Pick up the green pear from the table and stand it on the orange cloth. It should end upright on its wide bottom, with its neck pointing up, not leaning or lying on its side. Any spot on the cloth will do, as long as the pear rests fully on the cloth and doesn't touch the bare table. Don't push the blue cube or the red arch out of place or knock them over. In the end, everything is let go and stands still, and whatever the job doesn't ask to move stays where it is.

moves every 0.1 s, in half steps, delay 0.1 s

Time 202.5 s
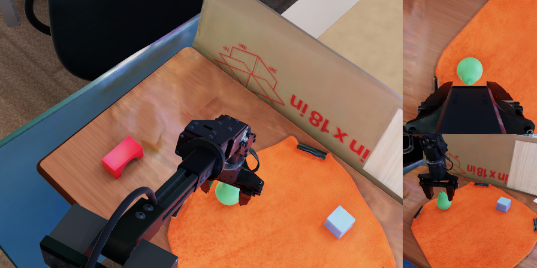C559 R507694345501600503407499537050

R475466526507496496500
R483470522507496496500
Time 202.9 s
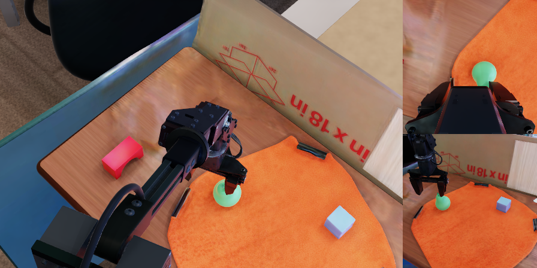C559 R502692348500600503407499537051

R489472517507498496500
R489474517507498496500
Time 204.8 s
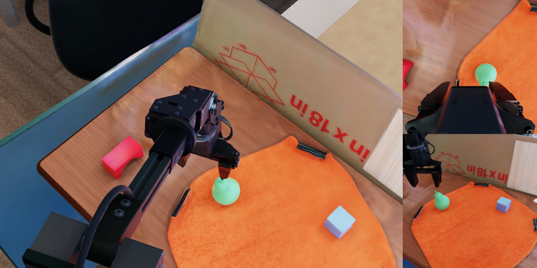C559 R503688349512599506406510534051

R518536480498494472500
R509528488498494482500
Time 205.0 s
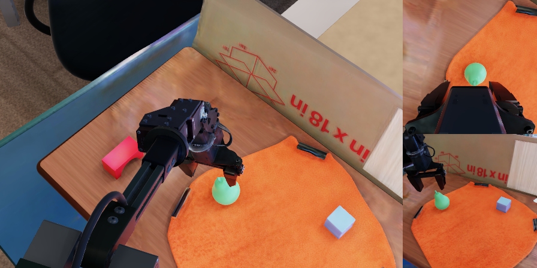C559 R505691347523597505408521532051

R505526495500498492500
R504528499
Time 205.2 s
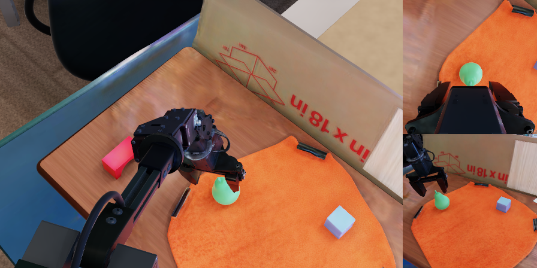C559 R505692347527596506408524531051

R504526499
R504526499
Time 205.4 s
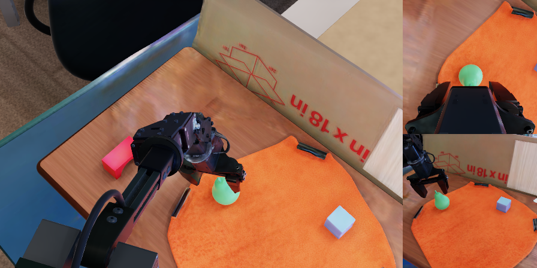C559 R506694347527596507408524531051

R504522499
R505522497
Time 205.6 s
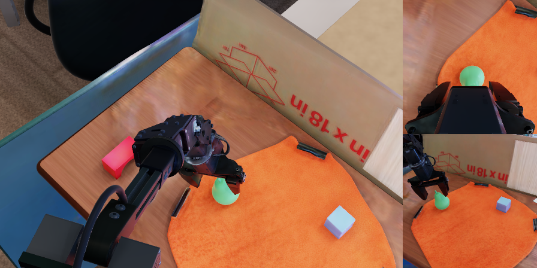C559 R506696347527596507408524530051

R505522497498500500500
R505522497
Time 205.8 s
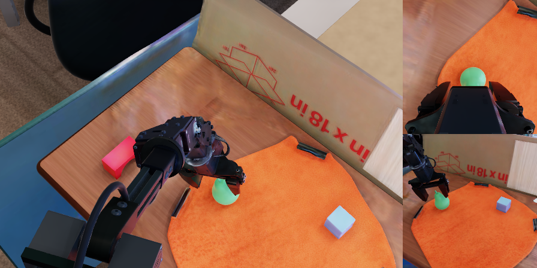C559 R506697348528596507408525529051

R503516497
R503512497
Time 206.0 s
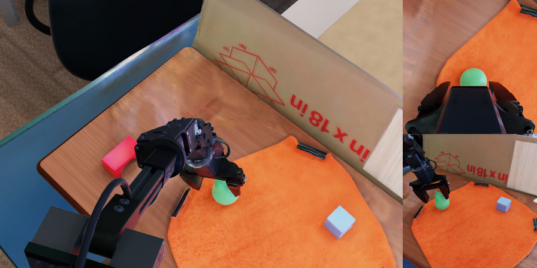C559 R506698348528596506407525529051

R503508497
R503506497
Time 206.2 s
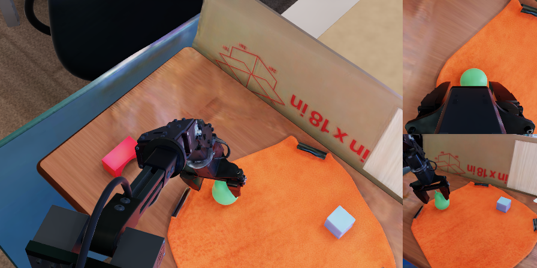C559 R506699348527596506407525529051

R502506498
R502506498
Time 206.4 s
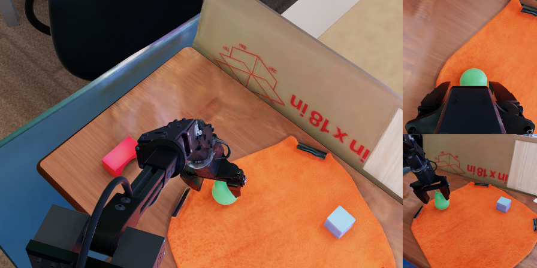C559 R506699348528596506408525529051

R502504498
hold
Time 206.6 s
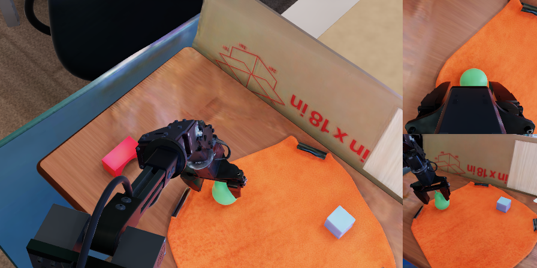C559 R506699347527596506408525529051

hold
hold
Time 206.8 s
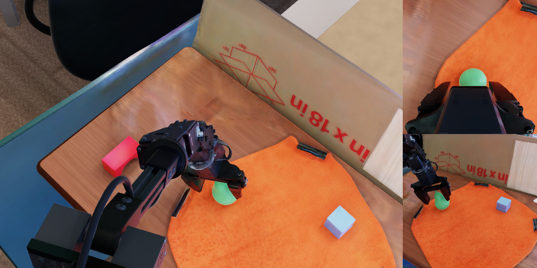C559 R507699347527596506408524530051

hold
R504498501500500498494
R507496503500500498494
R506498501500500500488
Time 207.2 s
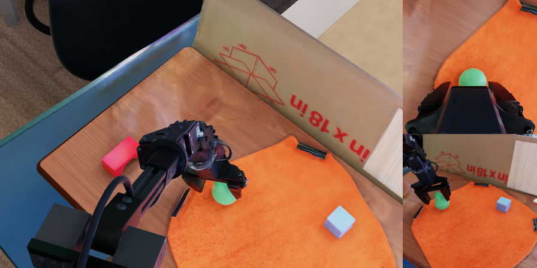C559 R507699347528596506408525530046

R502498502500500500488
R502498502500500500488
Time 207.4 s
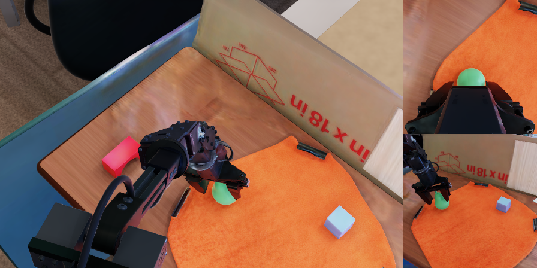C559 R507699347528596505408525530037

R500498502500500500488
R500498502500500500488
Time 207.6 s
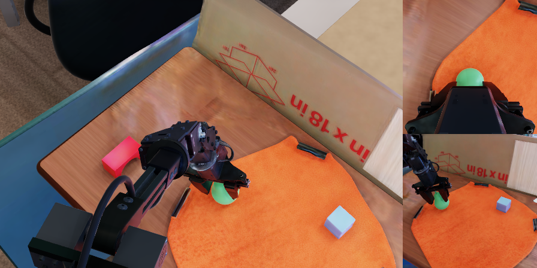C559 R507699347528596505408525530032

R500498500500500500488
R500498500500500500488
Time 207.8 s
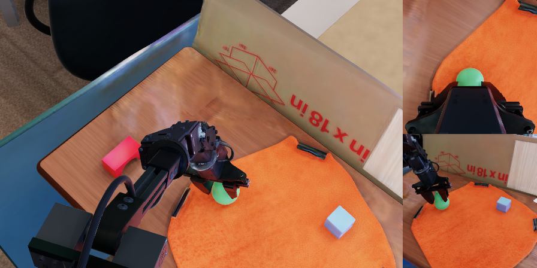C559 R507699347528596506408525530029

R500500500500500500488
R500500500500498500488
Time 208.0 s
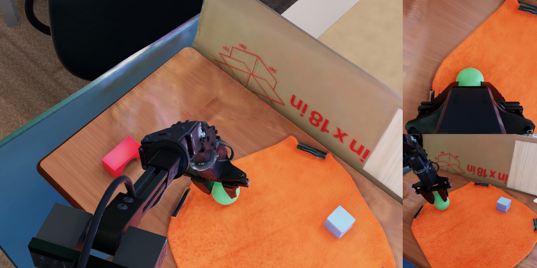C559 R507699347528596506408525530027

R500500500500500500494
R500498500500500500494
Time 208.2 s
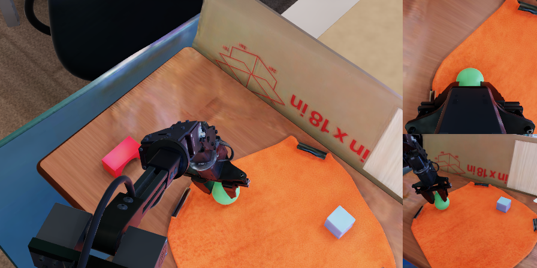C559 R507699347528596506408525530027

R500500500500500500494
R500500500500500500504
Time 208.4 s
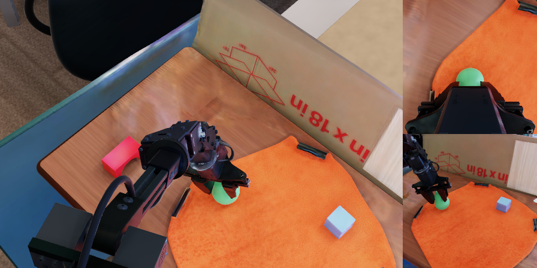C559 R507699347528596506408525530027

R504492499498500517500
R506486501495500532500
R513494495492504539500
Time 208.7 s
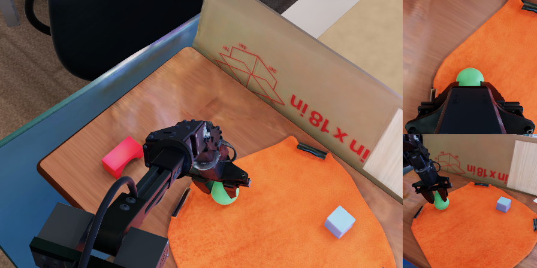C559 R507698346517598503406516529027

R516502500494502538500
R512510499497502521500
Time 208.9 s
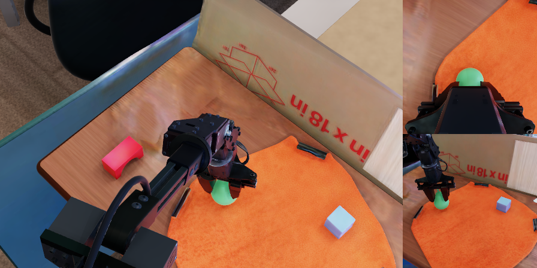C559 R508698347504600501404503529027

R508514498499502506500
R502510498
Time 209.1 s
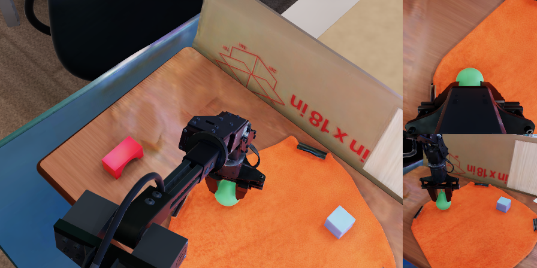C559 R509699347501600501405501530027

R500508500
R500506500
R500506500
R500504502
R500504500
R500504500
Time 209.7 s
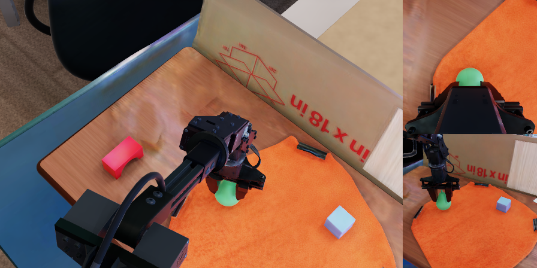C559 R510699347501600501404501530027

hold
hold
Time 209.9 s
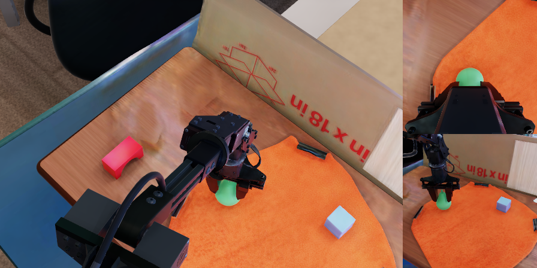C559 R510699347501600502404501530027

hold
hold
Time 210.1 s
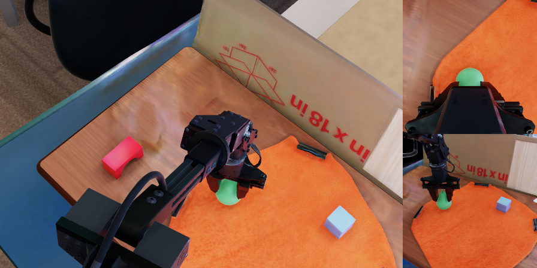C559 R510699347501600502404501529027

hold
R500500502500500500525
R500500500500500500525
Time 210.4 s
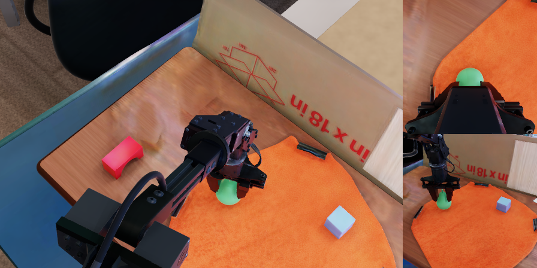C559 R510699347501600502404501529035

R500500498498500500517
R500496500
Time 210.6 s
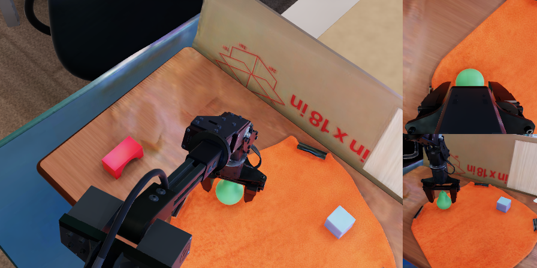C559 R510700347501600501404500529051

R500496502
hold
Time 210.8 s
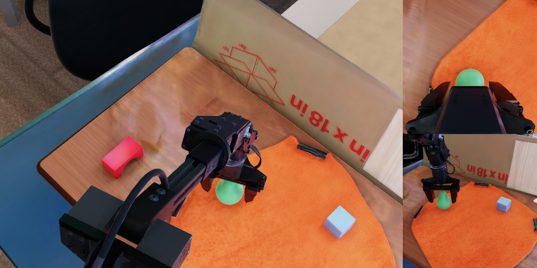C559 R510700347501600501404500529051

hold
R500470498
R500444498
R500416500
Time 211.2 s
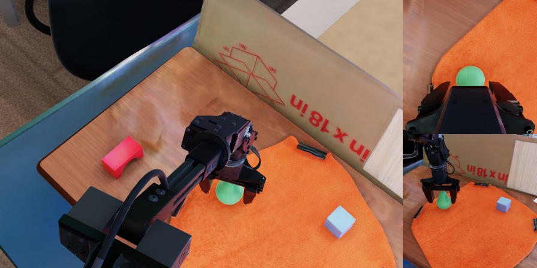C559 R509697346499600498404500529051

R503396505
R503430505
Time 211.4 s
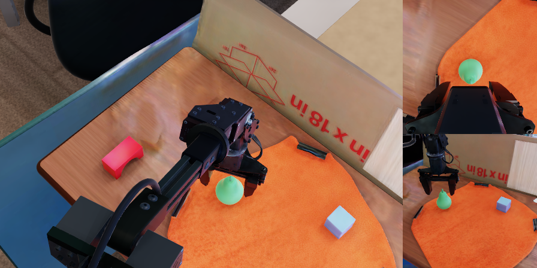C559 R509687346499600498404500530051

R503474503
hold
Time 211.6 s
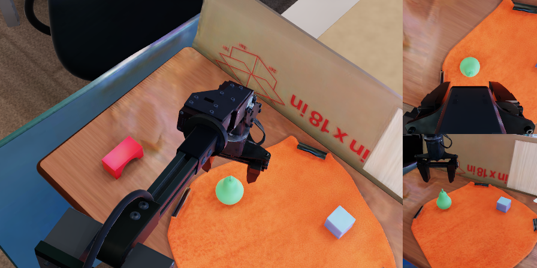C559 R510683347501600501404501530051

hold
hold
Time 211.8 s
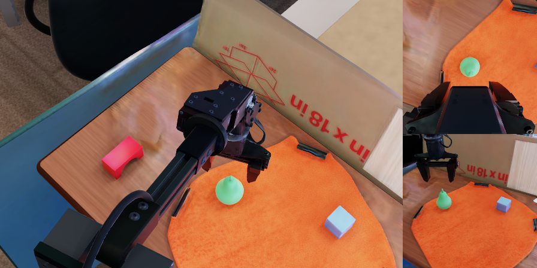C559 R510683346501600500404501530051

hold
hold
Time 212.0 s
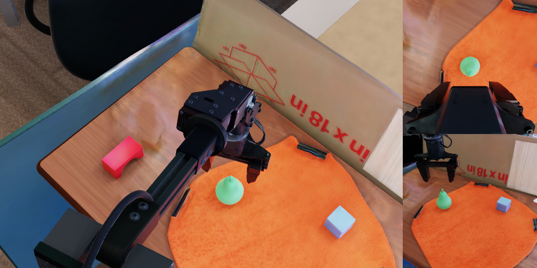C559 R510683346501600500404500530051

hold
hold
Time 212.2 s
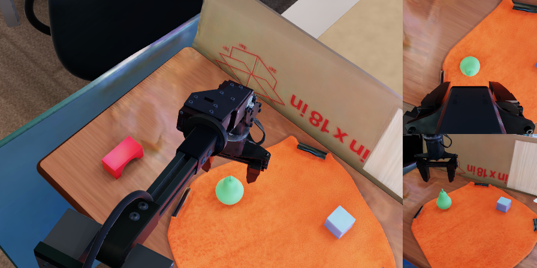C559 R510683346501600500404500530051

hold
hold
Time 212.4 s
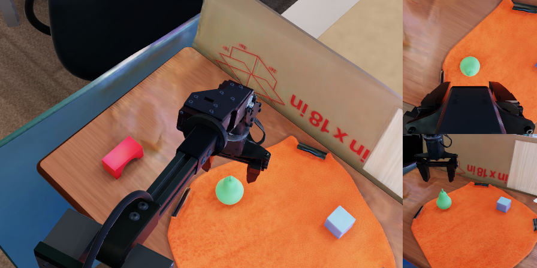C559 R510683346501600500404500530051

hold
hold
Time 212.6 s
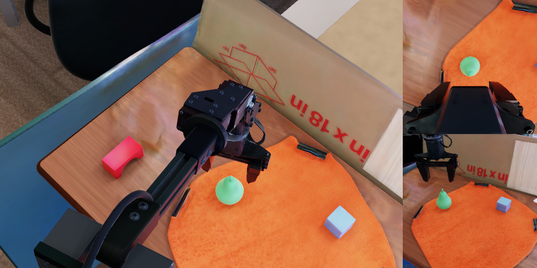C559 R510683346501600500404500530051

hold
hold
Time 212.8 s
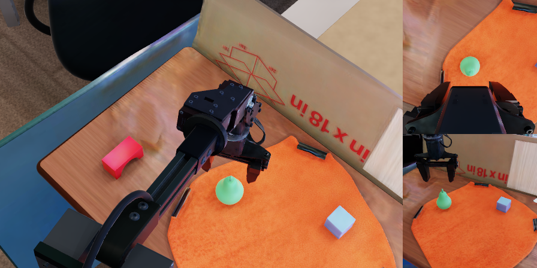C559 R510683346501600500404500530051

hold
hold
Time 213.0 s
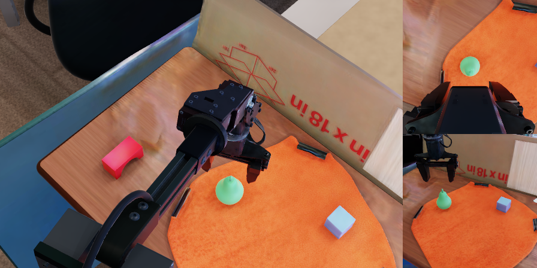C559 R510683346501600500404500529051

hold
hold
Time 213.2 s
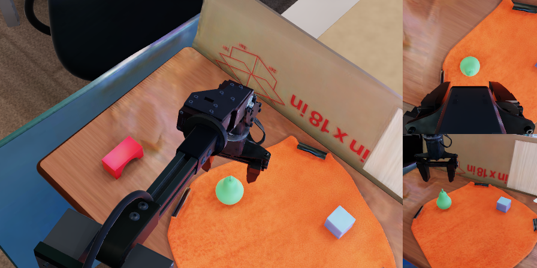C559 R510683346501600500404500529051

done
